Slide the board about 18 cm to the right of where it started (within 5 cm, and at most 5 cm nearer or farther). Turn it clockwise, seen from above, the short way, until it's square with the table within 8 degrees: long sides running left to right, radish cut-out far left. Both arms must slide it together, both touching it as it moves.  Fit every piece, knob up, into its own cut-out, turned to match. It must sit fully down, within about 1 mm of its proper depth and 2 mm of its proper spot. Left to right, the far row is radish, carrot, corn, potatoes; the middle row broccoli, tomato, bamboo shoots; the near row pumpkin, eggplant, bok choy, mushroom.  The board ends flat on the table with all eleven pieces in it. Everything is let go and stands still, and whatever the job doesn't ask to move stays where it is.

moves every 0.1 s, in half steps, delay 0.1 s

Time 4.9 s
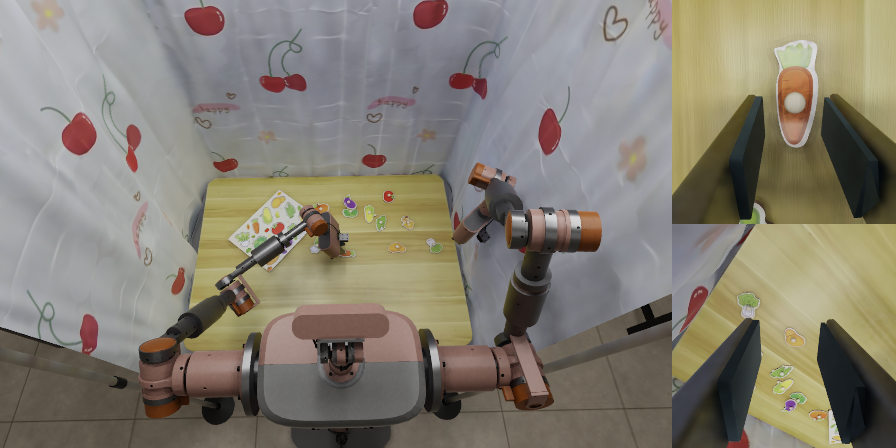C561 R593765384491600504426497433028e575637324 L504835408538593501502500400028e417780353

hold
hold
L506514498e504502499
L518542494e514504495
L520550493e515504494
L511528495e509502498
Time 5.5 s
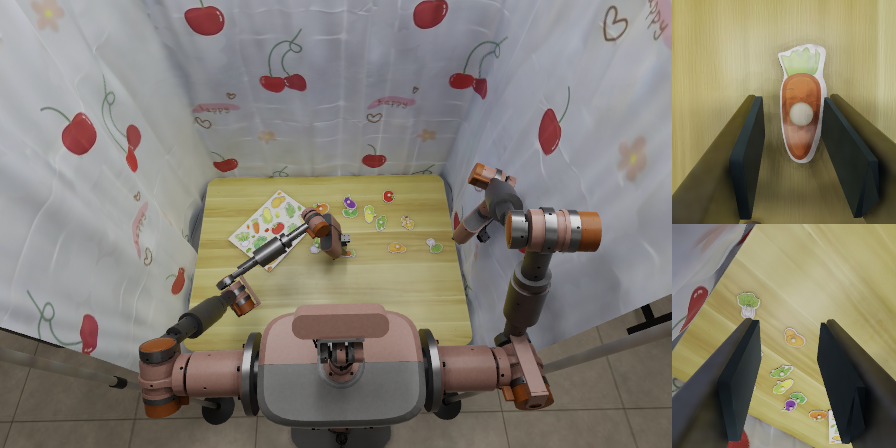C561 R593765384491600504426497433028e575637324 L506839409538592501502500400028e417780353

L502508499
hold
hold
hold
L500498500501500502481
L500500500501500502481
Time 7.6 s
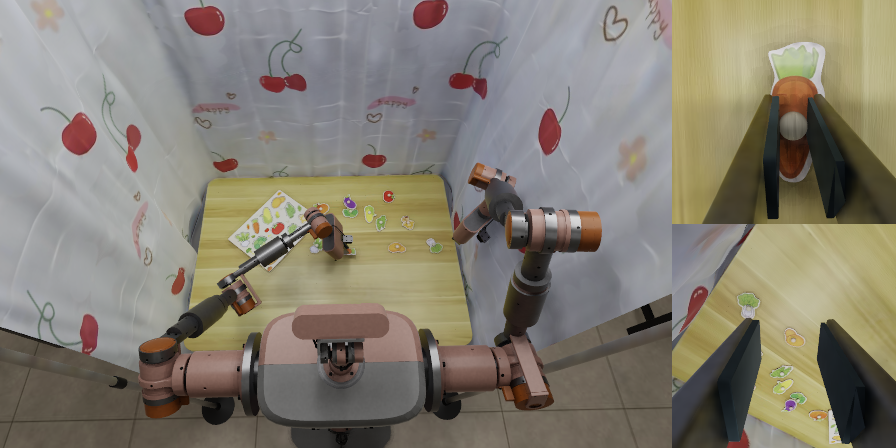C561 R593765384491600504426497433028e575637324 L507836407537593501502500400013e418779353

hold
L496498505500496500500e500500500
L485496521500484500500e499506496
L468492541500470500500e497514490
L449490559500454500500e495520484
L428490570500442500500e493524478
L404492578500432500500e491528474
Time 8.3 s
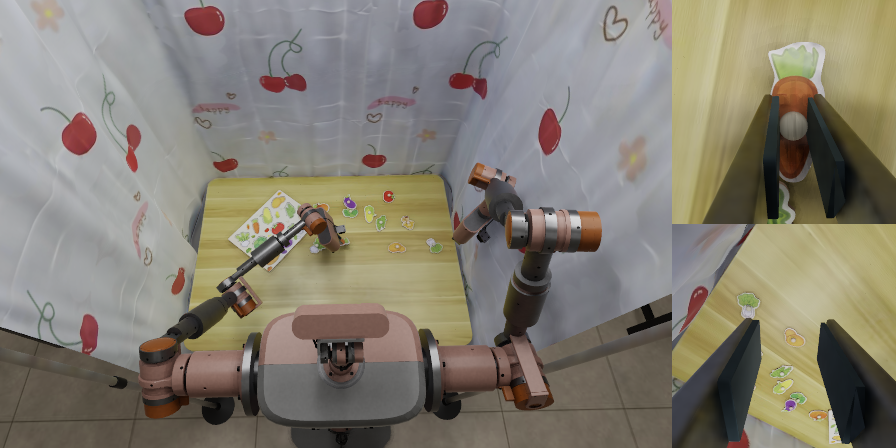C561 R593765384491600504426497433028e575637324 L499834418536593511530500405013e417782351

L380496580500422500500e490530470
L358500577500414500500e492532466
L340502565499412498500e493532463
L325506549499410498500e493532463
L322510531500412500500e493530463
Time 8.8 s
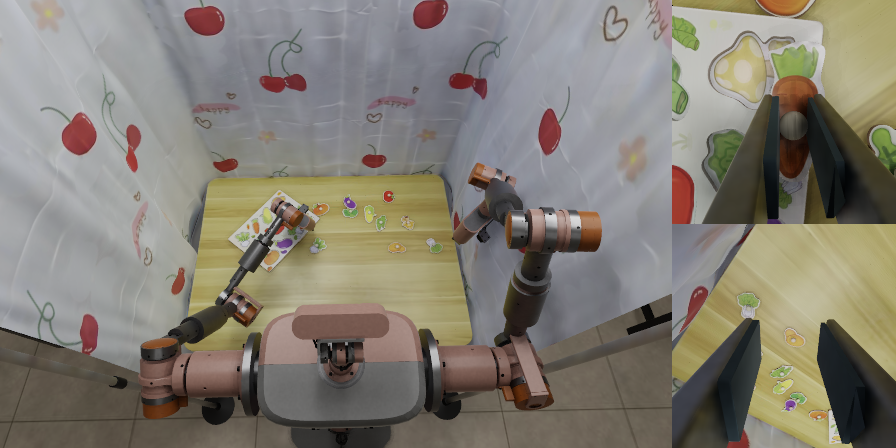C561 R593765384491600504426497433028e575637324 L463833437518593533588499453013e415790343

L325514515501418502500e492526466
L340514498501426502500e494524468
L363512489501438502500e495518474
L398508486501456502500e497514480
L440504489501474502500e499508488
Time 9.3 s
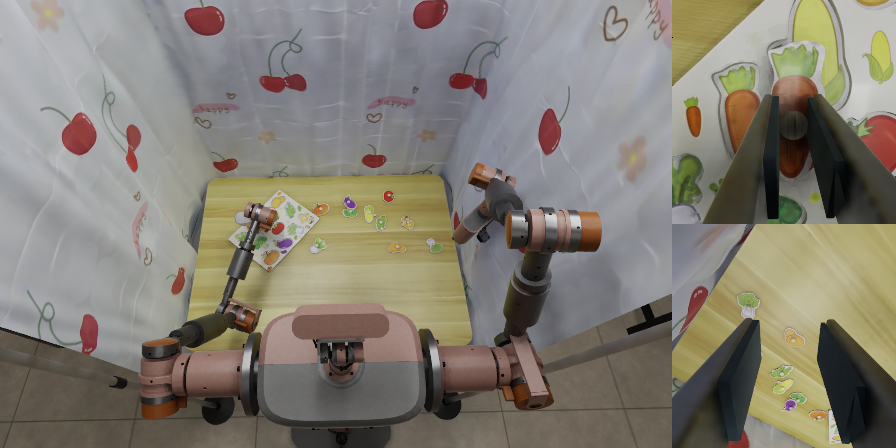C561 R593765384491600504426497433028e575637324 L423836439493592538598499519013e414795335

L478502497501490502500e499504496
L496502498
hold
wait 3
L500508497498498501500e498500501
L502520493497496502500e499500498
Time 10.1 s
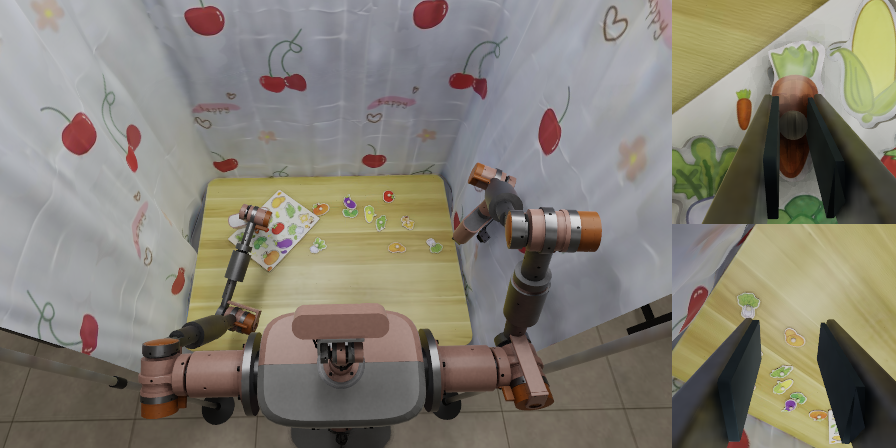C561 R593765384491600504426497433028e575637324 L417836438489592537596500528013e413797334

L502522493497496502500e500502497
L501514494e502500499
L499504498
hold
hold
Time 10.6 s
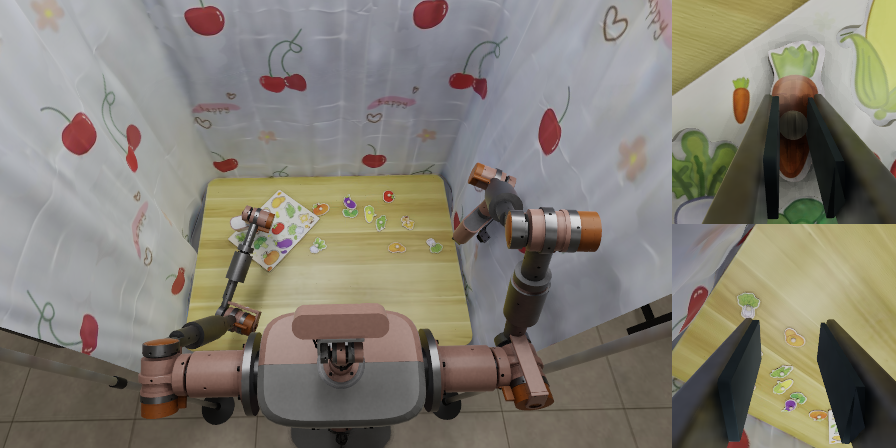C561 R593765384491600504426497433028e575637324 L417839437487593536595501530013e413797333

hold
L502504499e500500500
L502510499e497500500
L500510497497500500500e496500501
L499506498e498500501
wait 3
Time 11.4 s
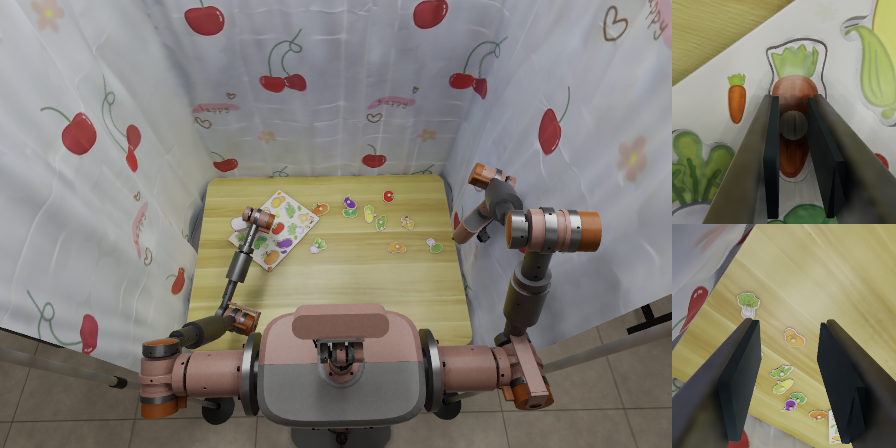C561 R593765384491600504426497433028e575637324 L417841436487593535595502530013e413797333

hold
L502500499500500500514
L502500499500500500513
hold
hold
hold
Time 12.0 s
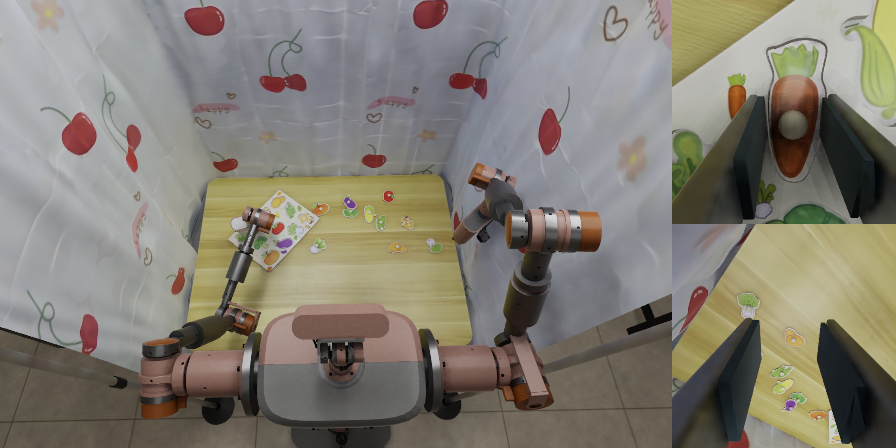C561 R593765384491600504426497433028e575637324 L417841436487593535595502530026e413797333

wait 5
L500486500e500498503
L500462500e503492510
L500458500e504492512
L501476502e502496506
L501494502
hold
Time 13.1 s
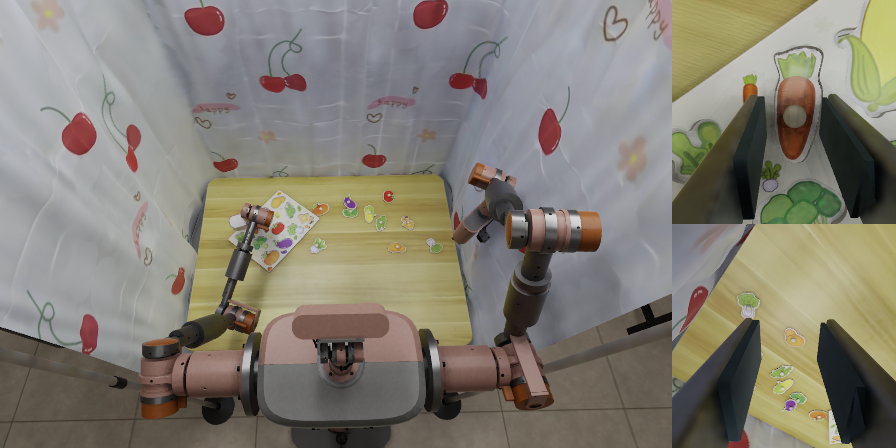C561 R593765384491600504426497433028e575637324 L417836435487593534595502530026e413796335

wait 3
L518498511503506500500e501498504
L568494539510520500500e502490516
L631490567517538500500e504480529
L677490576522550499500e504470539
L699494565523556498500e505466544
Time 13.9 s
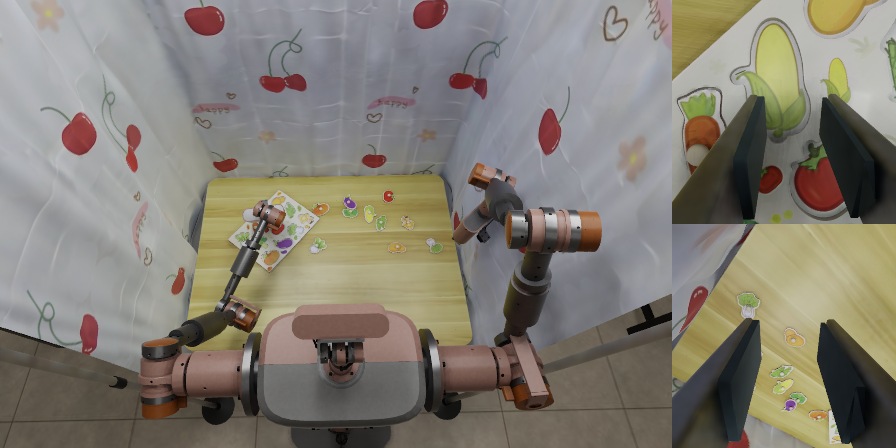C561 R593765384491600504426497433028e575637324 L436834446495589544599500512026e414793339

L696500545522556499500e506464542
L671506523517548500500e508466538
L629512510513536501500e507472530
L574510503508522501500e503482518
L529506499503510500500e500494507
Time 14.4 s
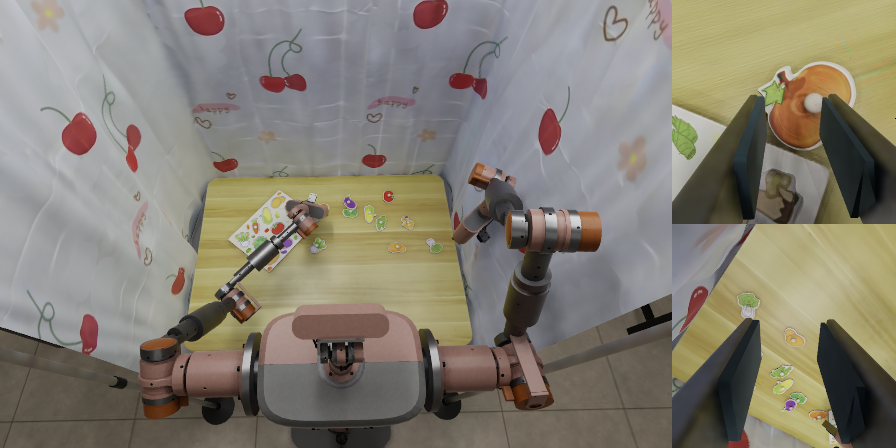C561 R593765384491600504426497433028e575637324 L479835454518581556596499470026e416785348

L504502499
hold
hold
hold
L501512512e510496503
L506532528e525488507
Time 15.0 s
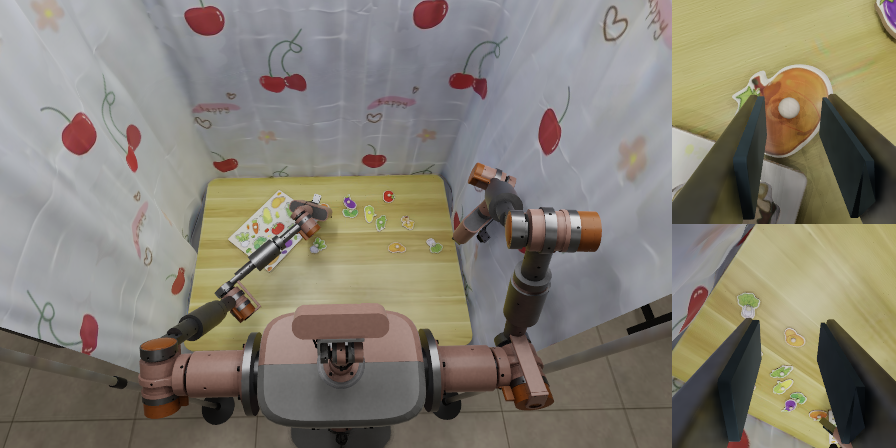C561 R593765384491600504426497433028e575637324 L481836455519581556595500468026e416784349

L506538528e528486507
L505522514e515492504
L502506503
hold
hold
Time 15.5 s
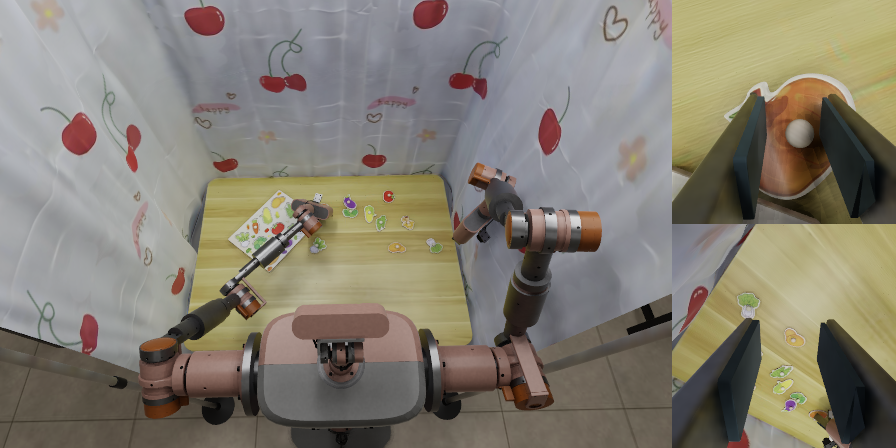C561 R593765384491600504426497433028e575637324 L482841459519581555595500468026e420782350

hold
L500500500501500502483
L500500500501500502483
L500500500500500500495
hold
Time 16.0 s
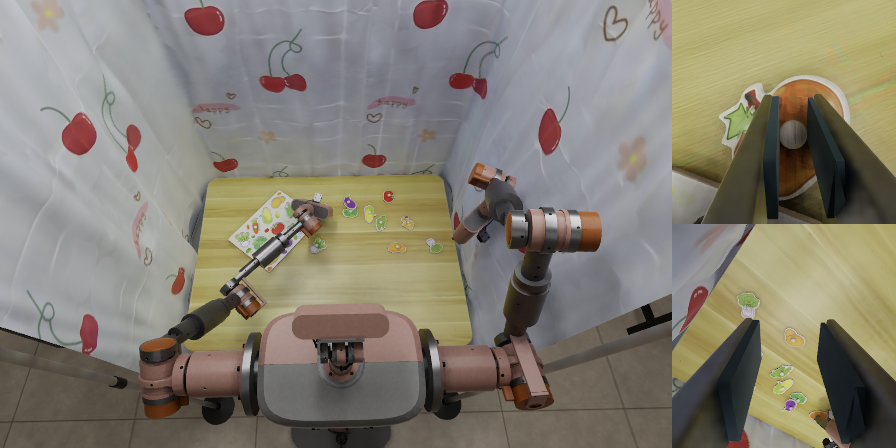C561 R593765384491600504426497433028e575637324 L482841459519581556595500468013e420782350

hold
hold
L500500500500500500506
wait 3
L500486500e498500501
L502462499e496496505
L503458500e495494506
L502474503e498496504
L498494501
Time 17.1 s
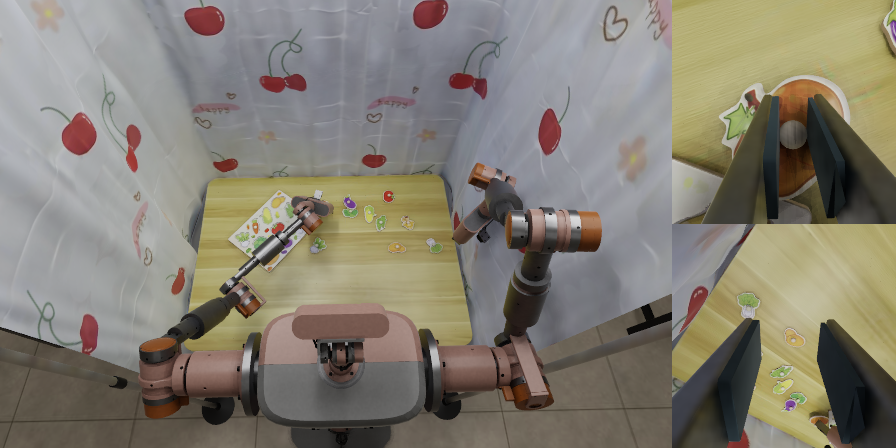C561 R593765384491600504426497433028e575637324 L483835459519581556595500468013e420781351

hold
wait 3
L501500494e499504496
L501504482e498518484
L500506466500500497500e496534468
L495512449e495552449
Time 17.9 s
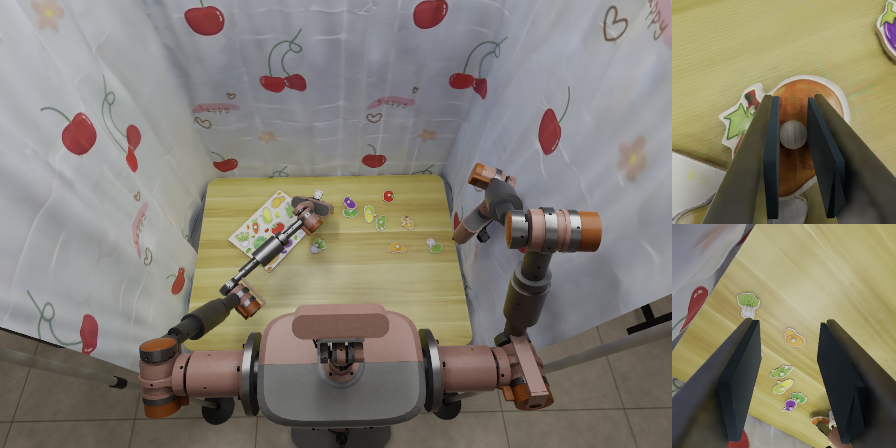C561 R593765384491600504426497433028e575637324 L483834457519581556595500468013e419784348

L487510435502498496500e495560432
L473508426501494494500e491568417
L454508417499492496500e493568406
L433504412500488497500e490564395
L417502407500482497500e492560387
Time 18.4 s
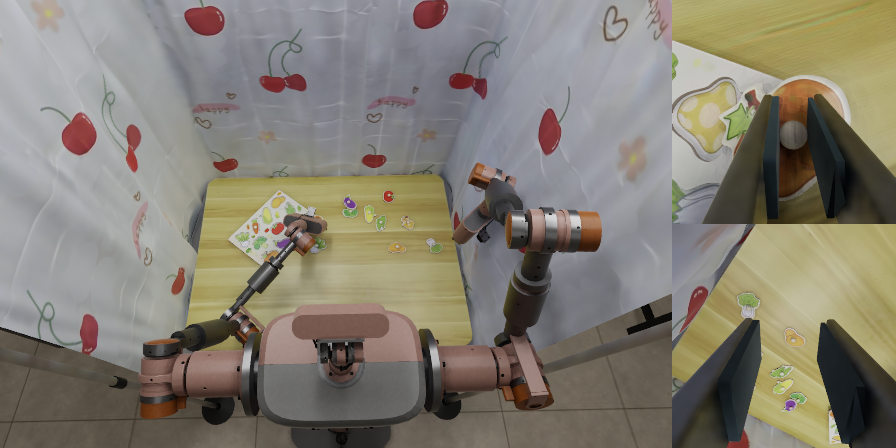C561 R593765384491600504426497433028e575637324 L475836439519579558596498472013e418799329

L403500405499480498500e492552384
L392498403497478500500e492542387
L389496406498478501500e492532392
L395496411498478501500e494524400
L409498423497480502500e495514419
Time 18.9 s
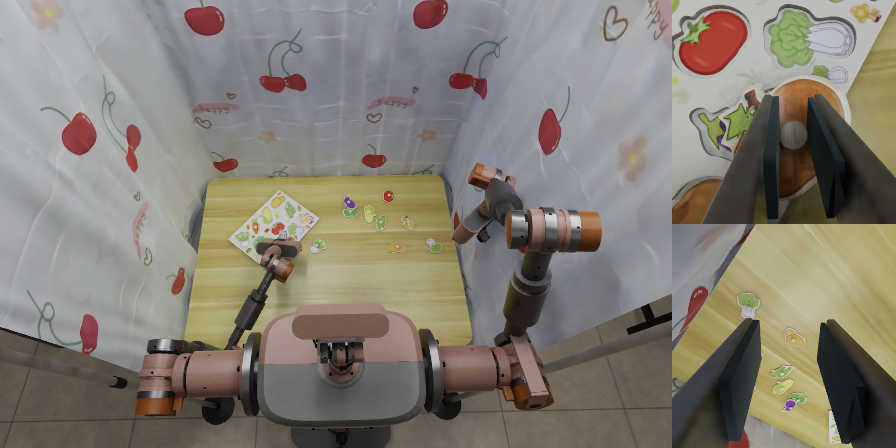C561 R593765384491600504426497433028e575637324 L449835415508580560599498490013e416810302

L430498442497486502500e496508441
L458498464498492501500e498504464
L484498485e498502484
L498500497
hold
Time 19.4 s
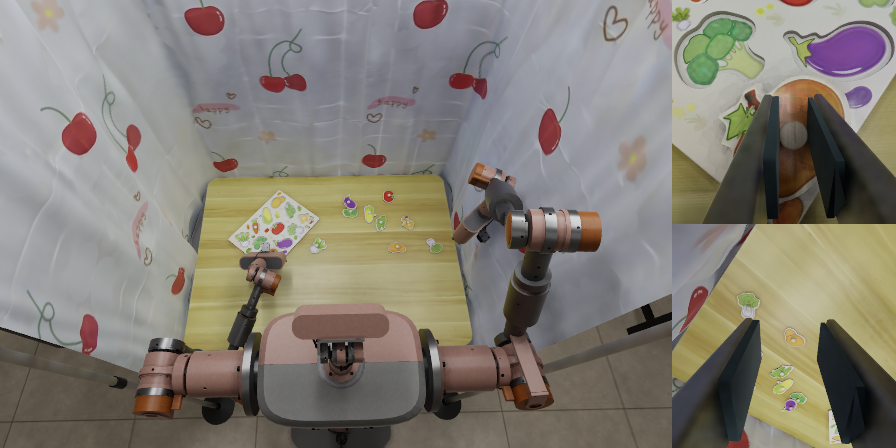C561 R593765384491600504426497433028e575637324 L436835404501581559600499499013e415812290

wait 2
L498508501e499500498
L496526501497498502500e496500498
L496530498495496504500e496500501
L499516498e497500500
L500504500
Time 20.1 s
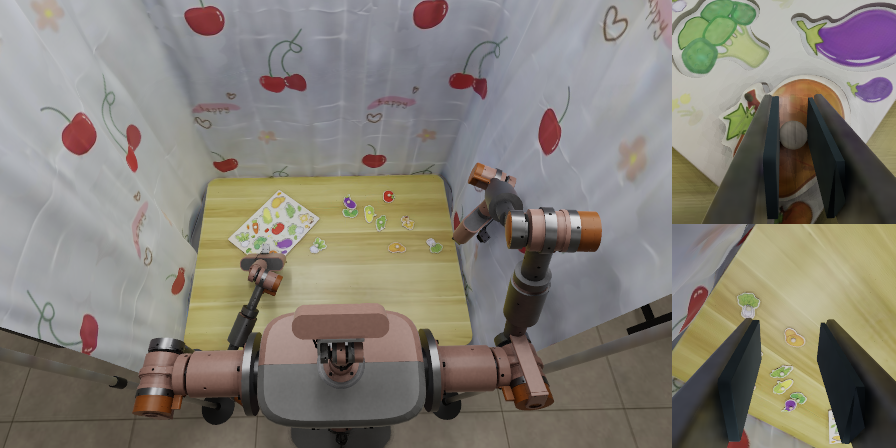C561 R593765384491600504426497433028e575637324 L435838404499582557600501500013e415812290

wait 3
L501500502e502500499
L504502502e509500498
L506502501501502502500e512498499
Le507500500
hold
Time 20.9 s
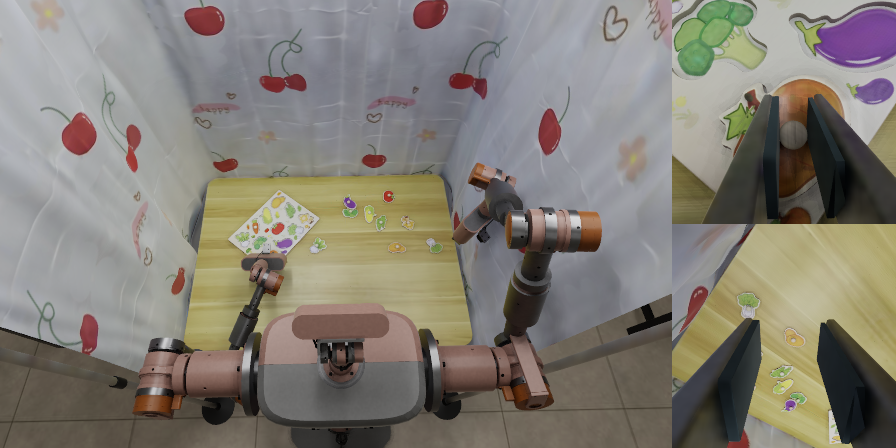C561 R593765384491600504426497433028e575637324 L436839404499582558600502500013e415812290

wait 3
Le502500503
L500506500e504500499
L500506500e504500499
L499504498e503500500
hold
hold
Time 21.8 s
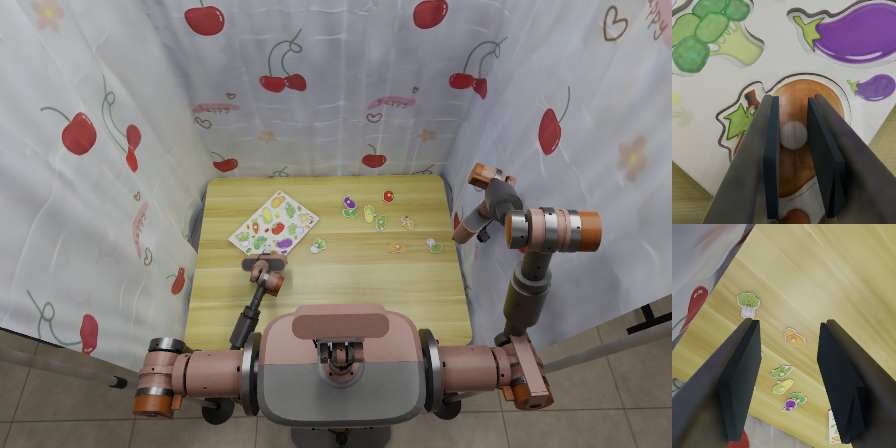C561 R593765384491600504426497433028e575637324 L436840404499582558600502500013e416812289

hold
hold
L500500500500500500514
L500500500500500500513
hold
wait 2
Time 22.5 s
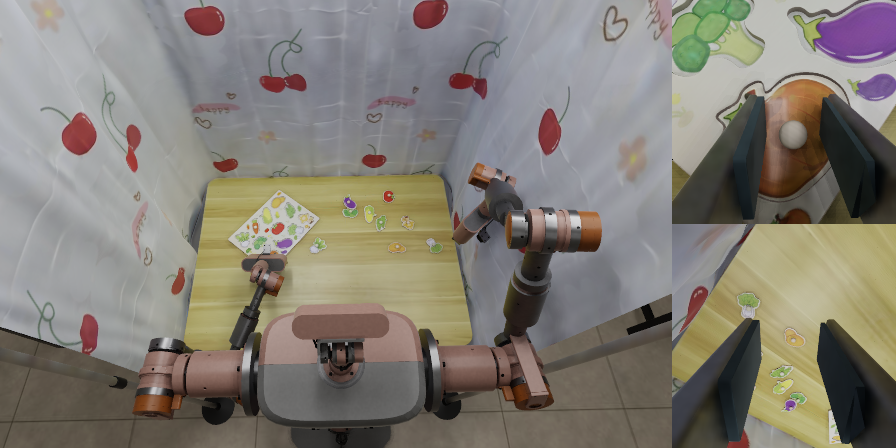C561 R593765384491600504426497433028e575637324 L436840404499582558600502500026e416812289

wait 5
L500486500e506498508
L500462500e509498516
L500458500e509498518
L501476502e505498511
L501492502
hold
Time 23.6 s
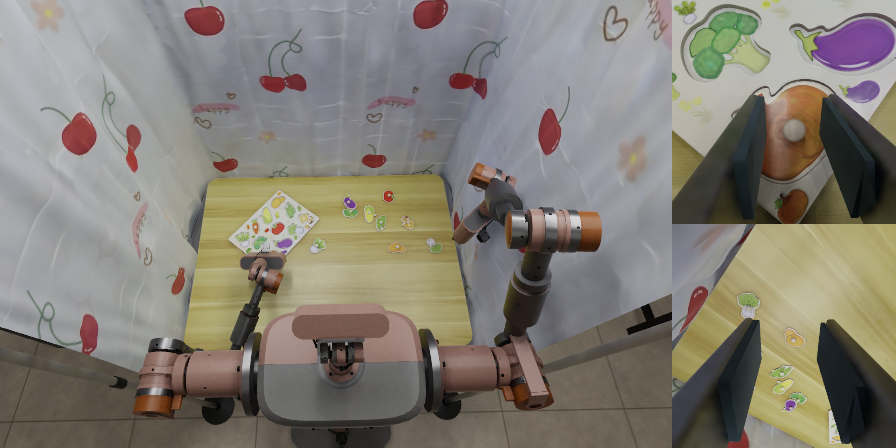C561 R593765384491600504426497433028e575637324 L435835403499582557600502500026e417812291

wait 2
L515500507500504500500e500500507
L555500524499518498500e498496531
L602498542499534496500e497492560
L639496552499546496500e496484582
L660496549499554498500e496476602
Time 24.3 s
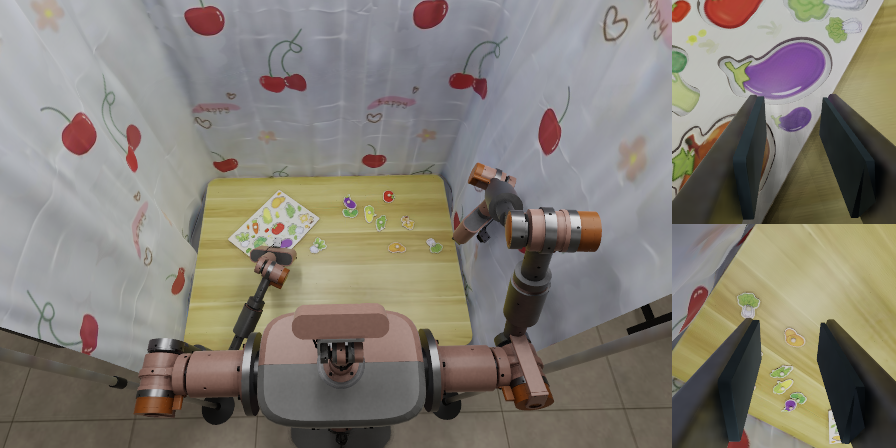C561 R593765384491600504426497433028e575637324 L451834409510582556598500482026e417810300

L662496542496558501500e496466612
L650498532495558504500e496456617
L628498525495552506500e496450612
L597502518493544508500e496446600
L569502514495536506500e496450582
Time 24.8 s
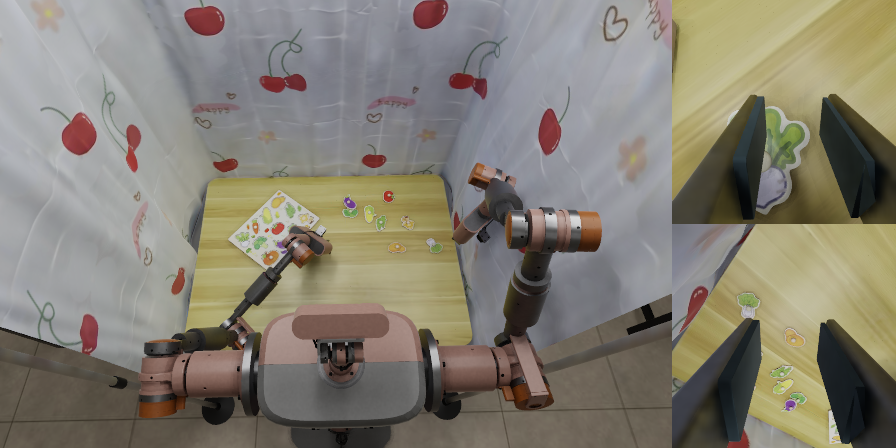C561 R593765384491600504426497433028e575637324 L489834418534585540577499437026e416801326

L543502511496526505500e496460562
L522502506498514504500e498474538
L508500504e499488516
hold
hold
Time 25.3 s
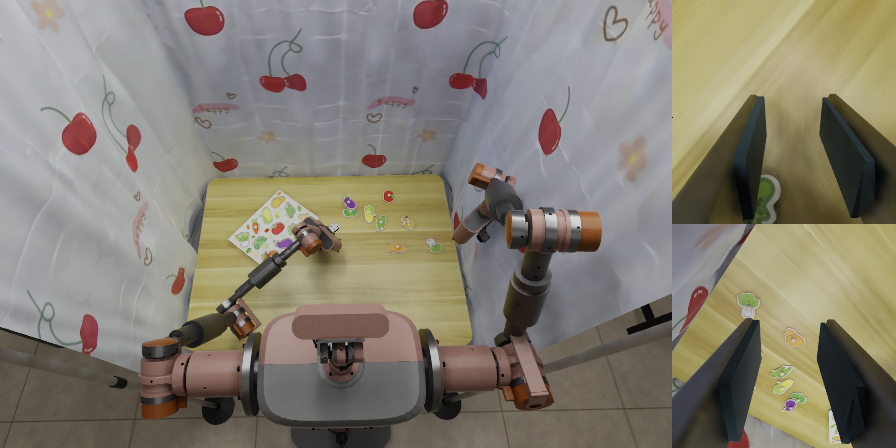C561 R593765384491600504426497433028e575637324 L498834419537587533566500425026e416794338

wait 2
L476500495495500504500e499504496
L421498484491500512500e496516478
L380498472486498515500e496526464
L400500472488496511500e496522468
L455502486494498505500e498510484
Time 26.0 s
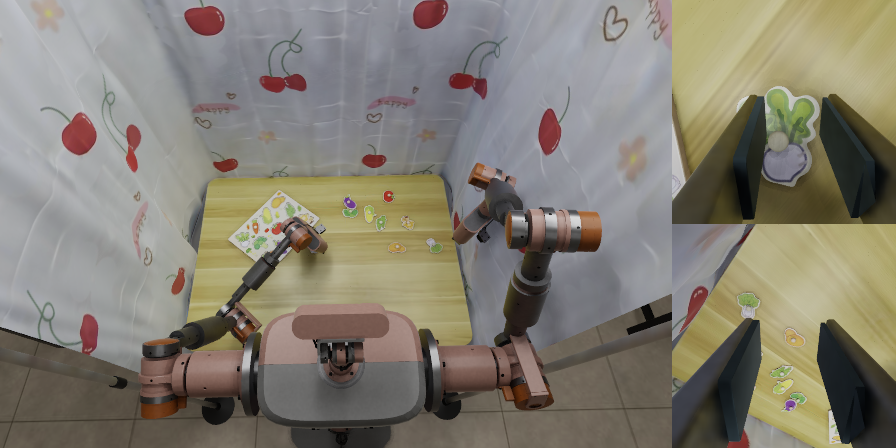C561 R593765384491600504426497433028e575637324 L481834416529592526566501425026e415796335

L492500499
hold
hold
hold
L507516502e504504495
L516548505e510506490
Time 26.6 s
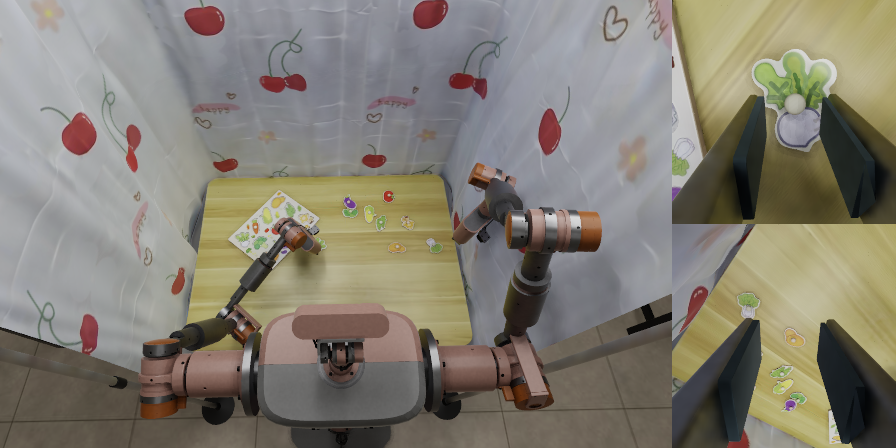C561 R593765384491600504426497433028e575637324 L478835415528593525566500425026e415797333

L518556504e509506488
L508532501e505504494
L503508500
L500502500
hold
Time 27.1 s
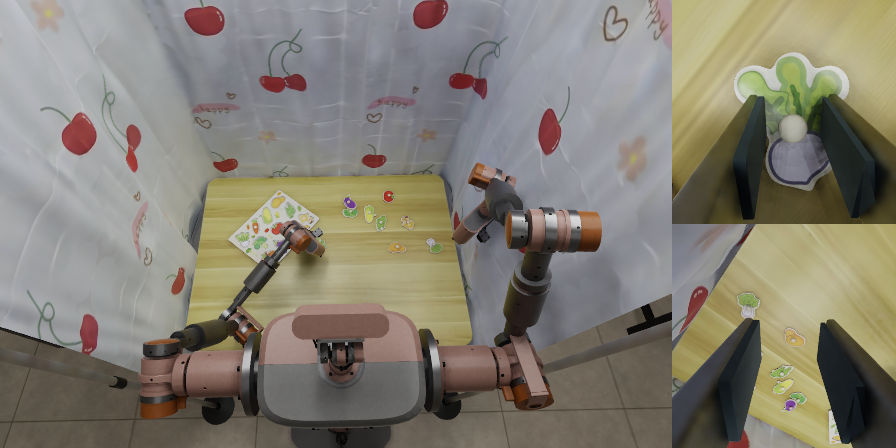C561 R593765384491600504426497433028e575637324 L480842416528593525566500425026e417798332

hold
L500500500500500500483
L500500500500500500483
L499500498500500500495
hold
hold
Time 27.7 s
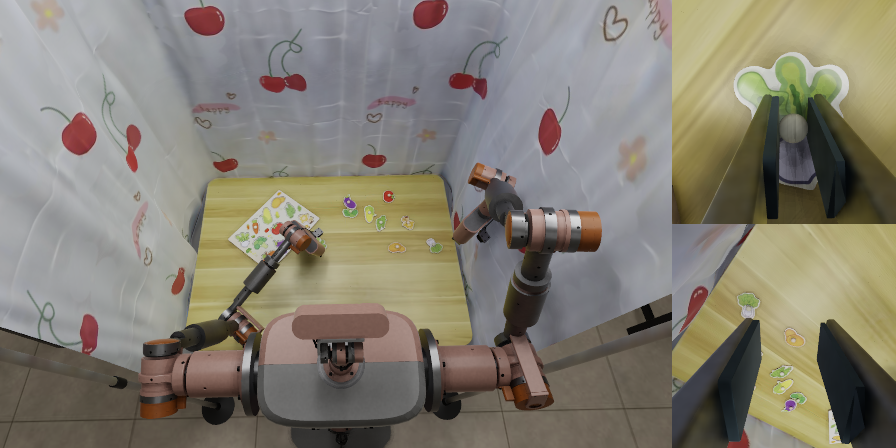C561 R593765384491600504426497433028e575637324 L480842416528593525566500425013e417798332

hold
L500500500500500500506
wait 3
L501474502e503494508
L500426503e508484521
L497418500e511482525
L501452502e505490514
L501488502
hold
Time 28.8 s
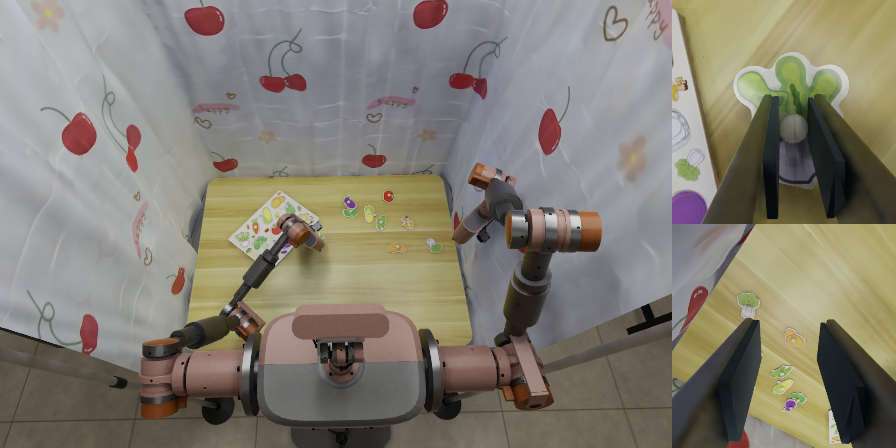C561 R593765384491600504426497433028e575637324 L480830416528593525565501424013e418796335

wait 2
L484500509500492500500e500502497
L438502528499468498500e496508488
L377506548499440498500e491516477
L320512552500418500500e486522468
L282518538500406500500e485524459
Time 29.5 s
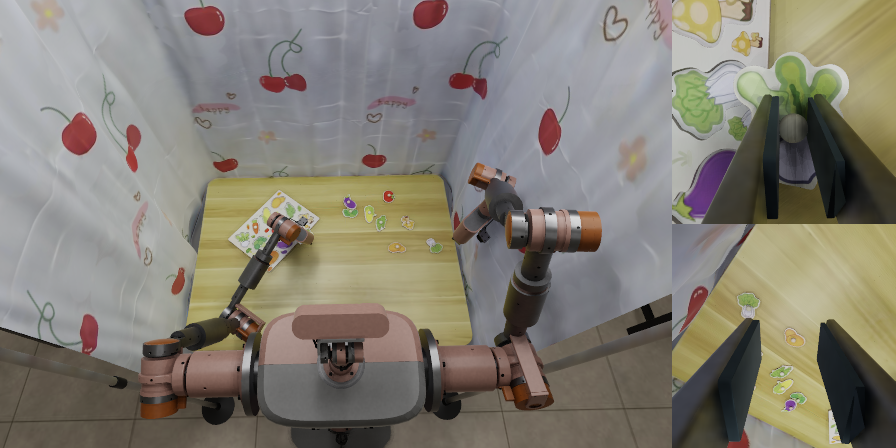C561 R593765384491600504426497433027e575637324 L462831423520593532586499449013e417798332

L266522515498402501500e485524459
L277522490500410503500e487520462
L315518474501428504500e491518467
L385512475500456503500e495510479
L455504489498484501500e497504492
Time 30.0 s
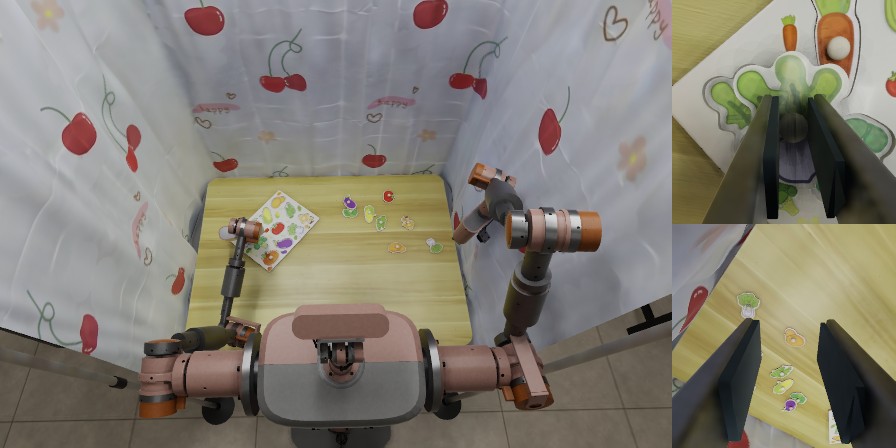C561 R593765384491600504426497433027e575637324 L410835423491593537597501523013e414803323

L490500497
hold
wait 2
L501508502e499500498
L504522502496504501500e497500500
L504526502496506501500e496500501
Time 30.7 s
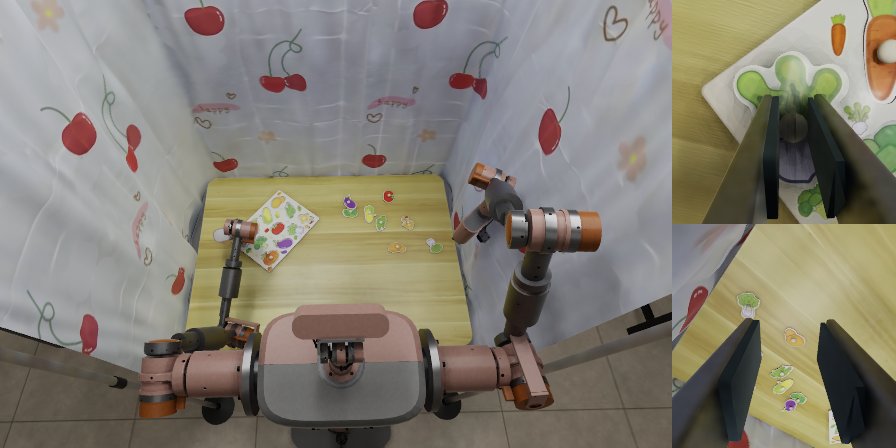C561 R593765384491600504426497433027e575637324 L406837422489593535596501527013e413803322

L501514502e497500500
hold
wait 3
L499502498e500500500
L496506498e499500498
L496506498498500501500e498500501
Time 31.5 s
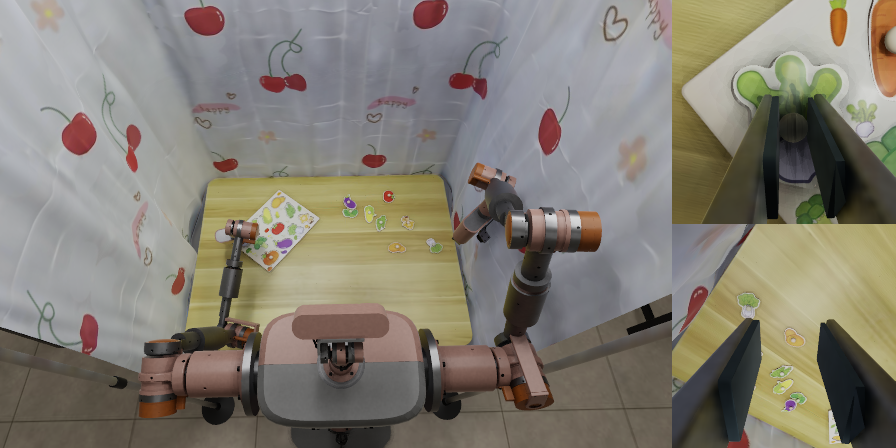C561 R593765384491600504426497433027e575637324 L407839423490593534597502525013e413803322

L499504498e498500501
hold
hold
hold
hold
L500500500500498500514
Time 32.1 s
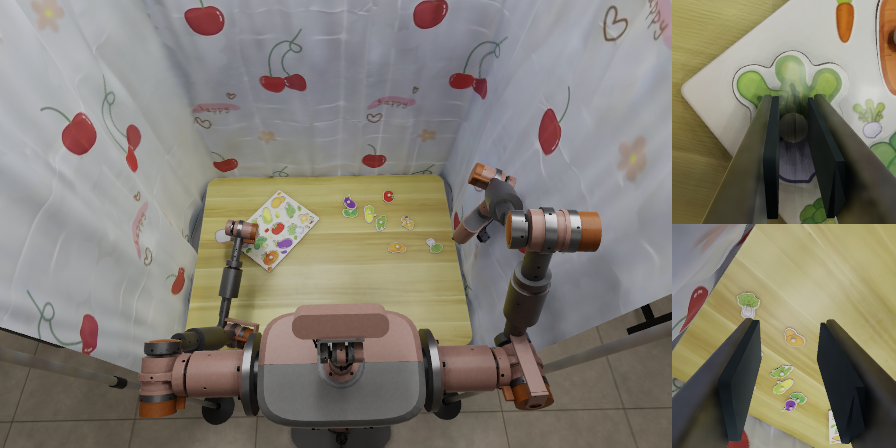C561 R593765384491600504426497433027e575637324 L406840423489593534597502525013e413803322

L500500500500500500513
hold
hold
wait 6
L500486500e501498504
L500462500e503492515
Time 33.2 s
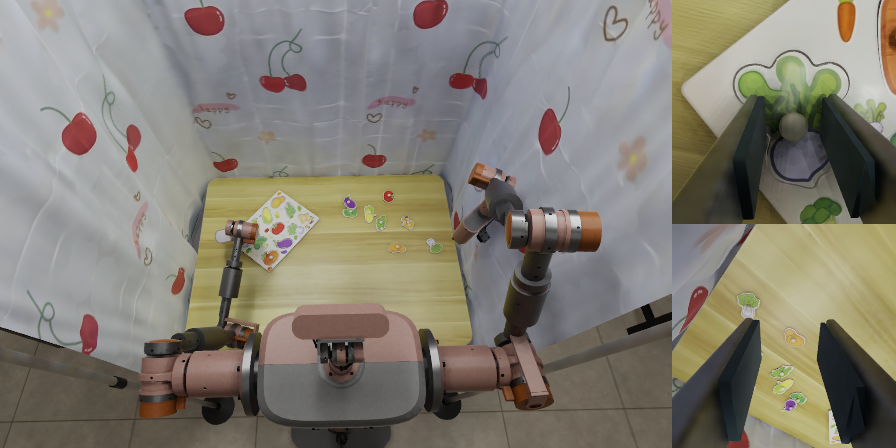C561 R593765384491600504426497433027e575637324 L406840422489594533597502525026e413803322

L500458500e503492518
L501476502e500496510
L501494502
hold
hold
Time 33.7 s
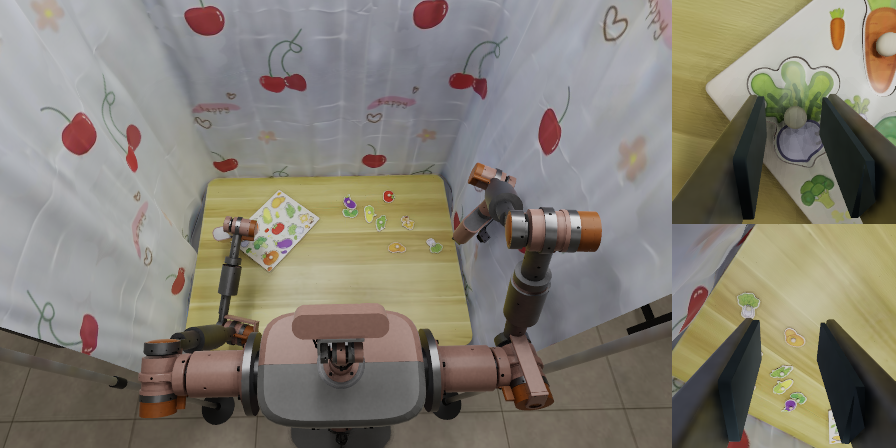C561 R593765384491600504426497433027e575637324 L406835422489594533597503525026e413803323

hold
L509494486e500504493
L534478448500494503500e503514473
L559460407501488502500e506522454
L572456378500488497500e508526440
L566462380501490494500e509524441
L545474415501494494500e505516459
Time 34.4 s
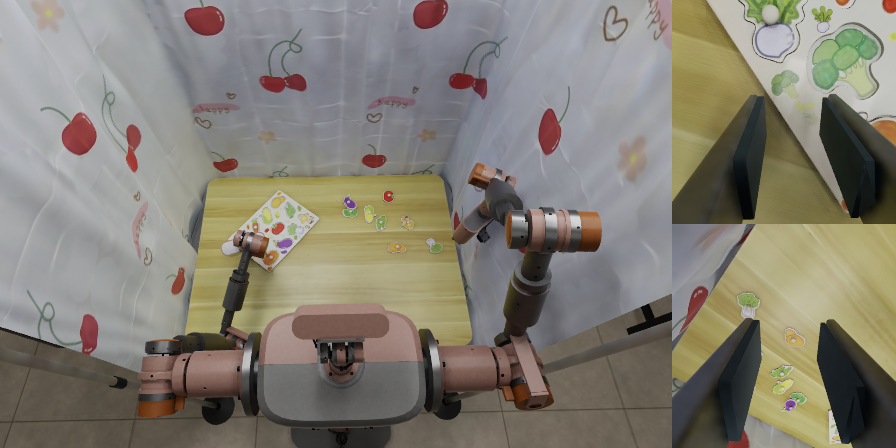C561 R593765384491600504426497433027e575637324 L418826402487594532594502534026e414806316

L520488463e503506483
L504498492
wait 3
R495496504501502502500e500498497
R487490517508504504500e501496492
R478478534515508507500e501490482
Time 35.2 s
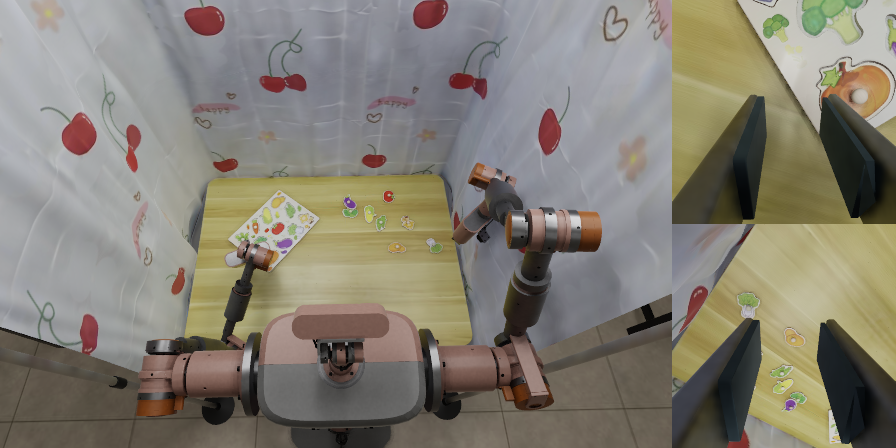C561 R592765385491599505425497434027e575636323 L422824394488594532593500535026e414808311

R468464548523512511500e502486469
R459448562531516515500e504482458
R453430572536520516500e504478448
R449410579541522519500e504478438
R449390582545526524500e504478430
